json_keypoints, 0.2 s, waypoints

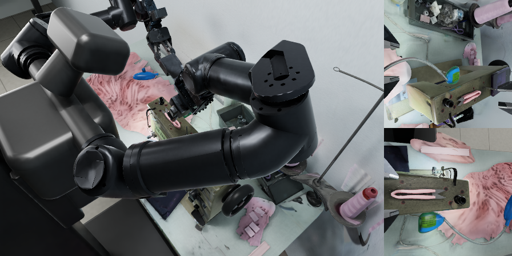R 282 -26 343, 2 42 -91, 100 -5 0, 40. L 422 241 315, -14 -73 -67, -98 18 1, 37. Camera -43 -500 1012, 38 48 -79, 78 -62 0
{"right": {"points": [279.9, -76.8, 452.4, 252.2, -24.9, 343.5, 312.1, -27.9, 343.4]}, "left": {"points": [438.5, 328.4, 394.7, 393.9, 245.6, 314.8, 450.3, 235.5, 314.5]}}

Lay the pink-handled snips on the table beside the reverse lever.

{"right": {"points": [279.9, -61.8, 453.0, 252.3, -9.9, 344.2, 311.8, -12.6, 344.1]}, "left": {"points": [437.7, 328.4, 395.0, 393.6, 245.6, 314.7, 450.8, 235.7, 314.5]}}
